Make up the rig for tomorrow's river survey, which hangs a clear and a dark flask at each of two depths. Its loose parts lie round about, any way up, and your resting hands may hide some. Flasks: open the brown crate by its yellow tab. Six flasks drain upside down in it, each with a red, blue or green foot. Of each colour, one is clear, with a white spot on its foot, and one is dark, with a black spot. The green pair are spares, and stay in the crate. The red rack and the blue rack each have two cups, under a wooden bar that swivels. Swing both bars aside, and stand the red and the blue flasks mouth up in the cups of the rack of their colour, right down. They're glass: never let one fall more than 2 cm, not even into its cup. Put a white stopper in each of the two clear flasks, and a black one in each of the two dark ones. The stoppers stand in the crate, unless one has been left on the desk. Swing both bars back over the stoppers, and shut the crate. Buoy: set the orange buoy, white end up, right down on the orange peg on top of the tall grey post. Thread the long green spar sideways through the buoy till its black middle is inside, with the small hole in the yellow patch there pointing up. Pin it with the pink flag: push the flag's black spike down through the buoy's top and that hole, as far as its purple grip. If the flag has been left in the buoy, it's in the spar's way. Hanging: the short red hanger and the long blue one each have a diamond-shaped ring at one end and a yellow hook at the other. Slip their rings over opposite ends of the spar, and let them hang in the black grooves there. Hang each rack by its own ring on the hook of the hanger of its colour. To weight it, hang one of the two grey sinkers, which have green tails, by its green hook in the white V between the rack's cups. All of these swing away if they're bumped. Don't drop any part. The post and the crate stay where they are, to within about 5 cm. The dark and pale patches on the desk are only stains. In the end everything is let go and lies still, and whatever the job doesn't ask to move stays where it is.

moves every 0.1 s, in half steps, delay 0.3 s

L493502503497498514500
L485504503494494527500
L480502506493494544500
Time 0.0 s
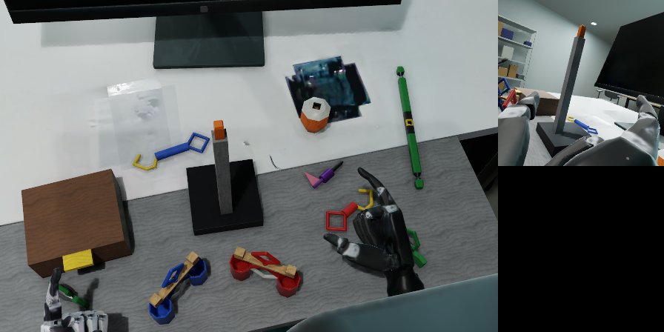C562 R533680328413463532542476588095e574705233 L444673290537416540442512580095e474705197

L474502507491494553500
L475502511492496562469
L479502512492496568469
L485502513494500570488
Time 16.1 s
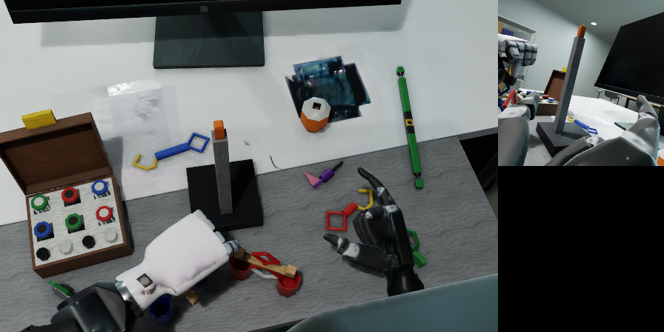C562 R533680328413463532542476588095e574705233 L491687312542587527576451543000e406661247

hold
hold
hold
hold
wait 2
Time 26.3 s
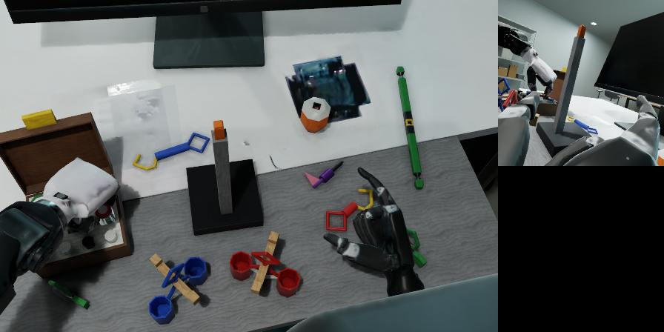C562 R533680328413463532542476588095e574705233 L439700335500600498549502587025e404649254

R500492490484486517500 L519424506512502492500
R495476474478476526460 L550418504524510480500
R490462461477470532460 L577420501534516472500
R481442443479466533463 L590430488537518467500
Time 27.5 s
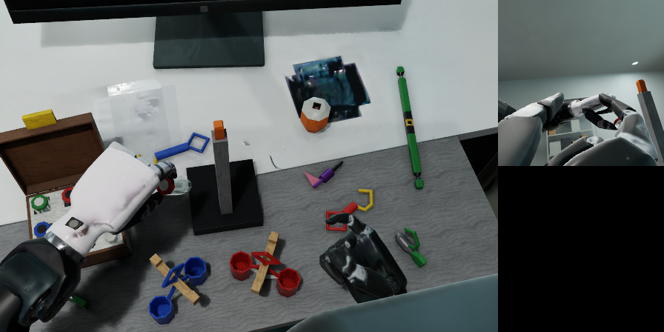C562 R524657306429429504491515598035e578704225 L472663328547578542551437559025e403659244

R444528497481450533500e513504568 L549468420531506449500
R448544524482460527500 L541486420530500445500
R455544542485472522500 L539496420530496443500e602618421
R463518543489486516500 L533514435521492447500e614610421
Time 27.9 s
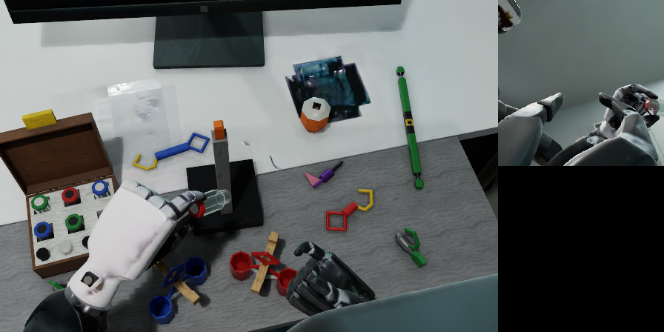C562 R514656297447416492453521586035e581704229 L483653314570547554531412535025e409673235

R464494536492494511500e481498555 L531524449514488452500
R478484516498496508500e500496543 L528528465510488463500
R487492503 L528526471506492471500
L517516485501496484500
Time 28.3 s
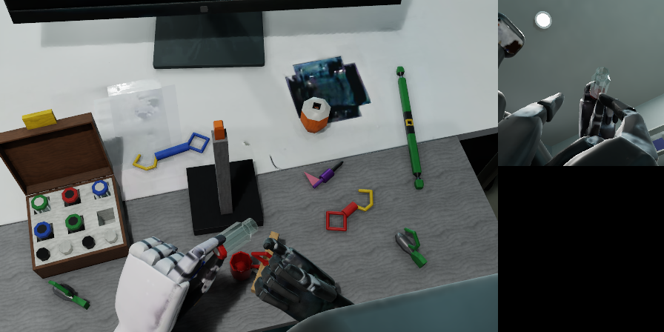C562 R507663304460408494437522575035e579704239 L490651301577508563498401515025e426692222

L507508495499498494500
hold
hold
hold
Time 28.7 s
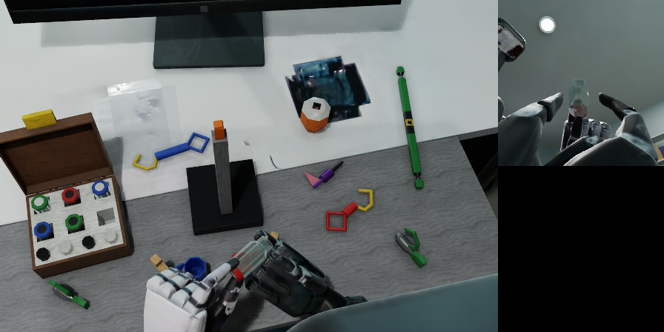C562 R505661305462408493436520574035e578704244 L494655296574494567482402511025e439700215

hold
hold
R499488496498502498500
R498478491
R496472489
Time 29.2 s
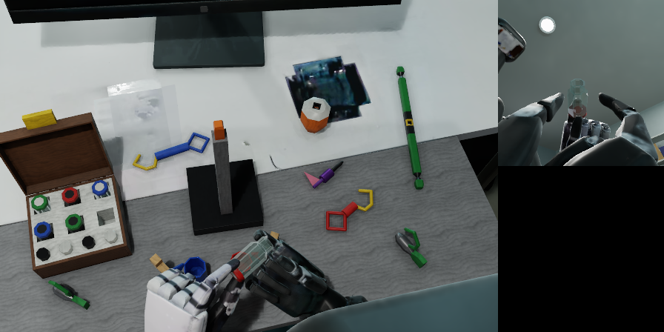C562 R505661305463408493436520574035e578704244 L495655296574493567482402511025e439700215

R493476493
R491478496e507498516
R491476496e508498520
R493484494
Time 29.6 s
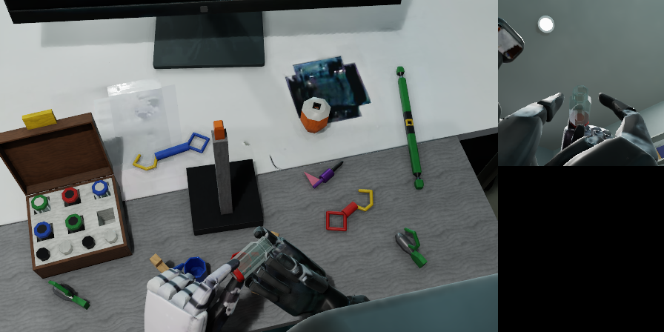C562 R504657304462408494437521575035e578704244 L495655296574493567482402511025e439700215

R500492498
R500498500500500500475
R500498500500500500475
R500498500500500500492
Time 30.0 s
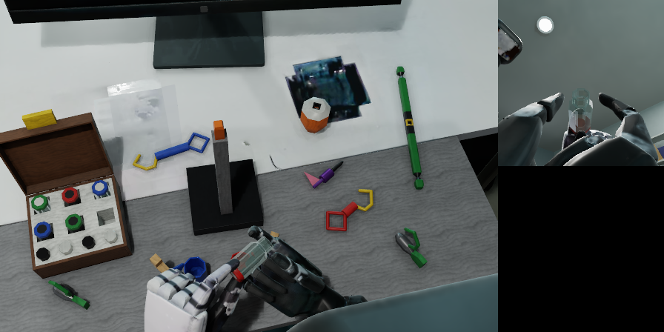C562 R503654304462408494436522574035e579704246 L494655296574493567482402511025e439700215

hold
hold
hold
hold
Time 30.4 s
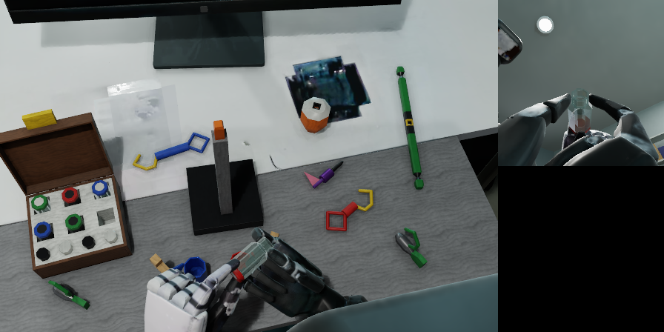C562 R503654304462408494436522574017e579704246 L495655296574493567482402511025e439700215

hold
hold
hold
L500500500500500500523
L500500500500500500523
L500500500500500500511
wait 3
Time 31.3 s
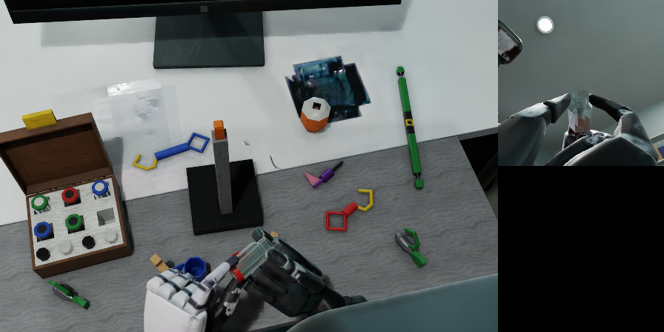C562 R503654303462408494436522574017e579704246 L494655296574493567482402511034e439700215

L485504485
L471508472
R506508499510498490500 L452526476492502511500
R513516498518494479500 L442540486484502519500
R524524501529490467500 L433550519472500535500
R532528502537490459500e608460579 L432554543464500548500
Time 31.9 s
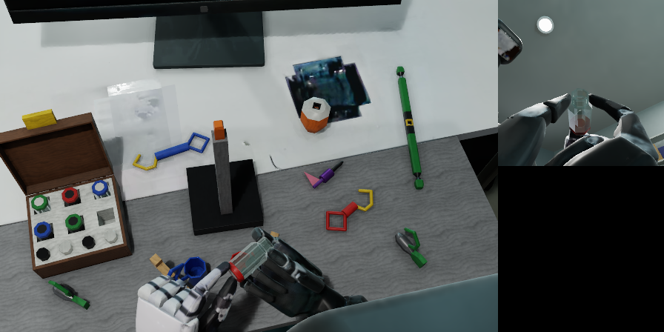C562 R503654303461408493436522574017e580703247 L491656294574494567482402511035e436698212

R544532507541494449500e625444587 L424546554463498552500
R548536506544494444500 L418538555467496552500
R552538506544498442500 L410536553469492553500
R549542508542504441500 L404534552471490551500
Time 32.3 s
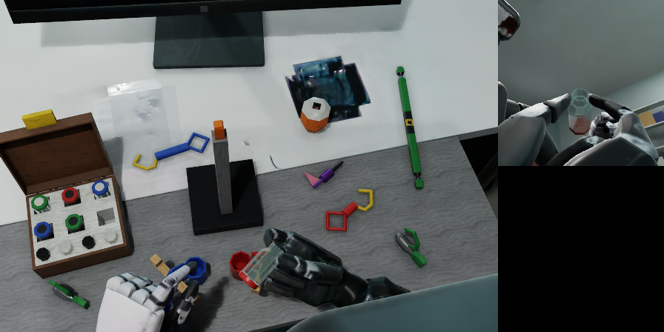C562 R507659303444421476436522574017e594699256 L479666298572524565504405531035e420688209

R544542505542508443500e600414549 L400538551472488549500e447426522
R536546503542508443500e588410548 L400540549472488549500e458434526
R522550504546506444500 L405540548470488549500
R510548512549506449500 L408540551470490549500
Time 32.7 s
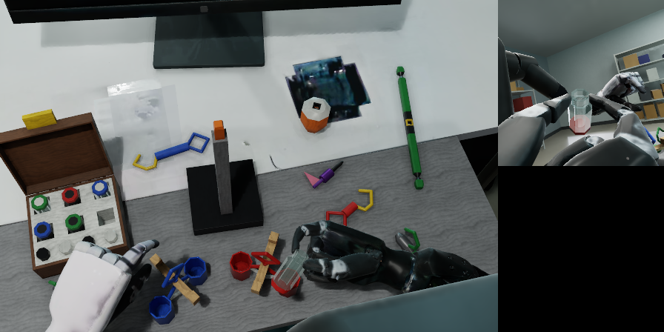C562 R515666304421456458445523580017e613687267 L462675308555560559531421552035e405672213

R488550520550506457500 L412536552468490549500
R474554527549504461500e488462561 L412534550468490549500
R472560519534500474500e482474549 L411522545468490549500
R480564510524496484500 L408516543466488548500
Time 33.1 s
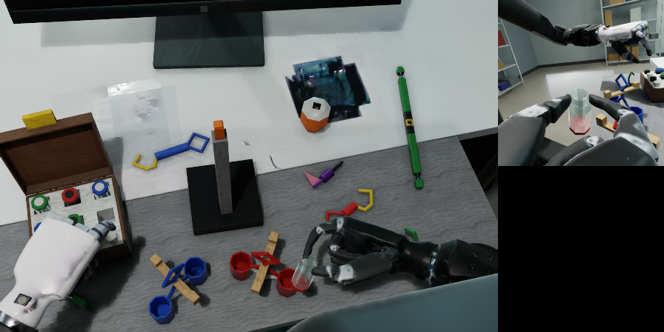C562 R518677306410502456457514589017e623675275 L444685317526585545548448571035e399661220

R490544508511500494500 L417510538473488542500
R496526501 L428508532479490534500
R496512497e500492508 L451522523485494523500
R498512500e502488513 L468532516491496514500
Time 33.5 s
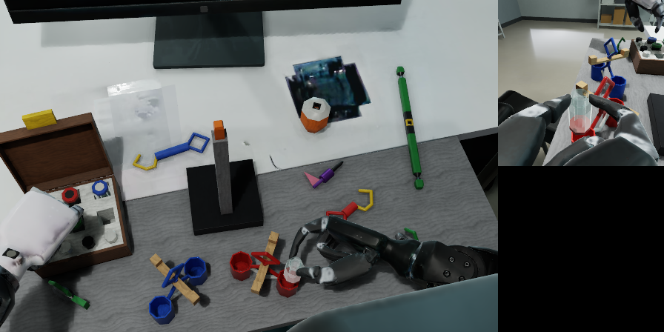C562 R515688309412526460459502591017e621672281 L426692324494597523552483583035e397653231

R500514498 L489526506494500507500
R503506505 L500514500e498488508
R502502502 Le497486505
R502502502
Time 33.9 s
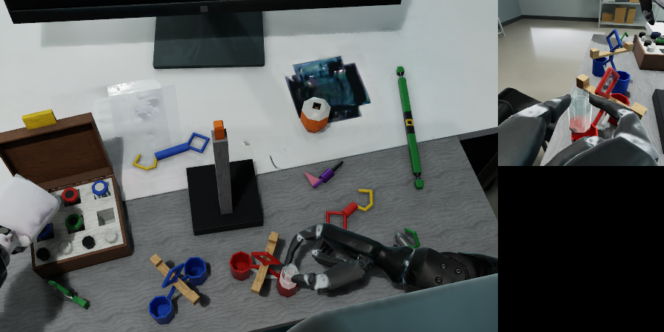C562 R513691308412526459458502591017e620672282 L416696327478596514549498587035e397651237

L498496502
L498496502
hold
hold
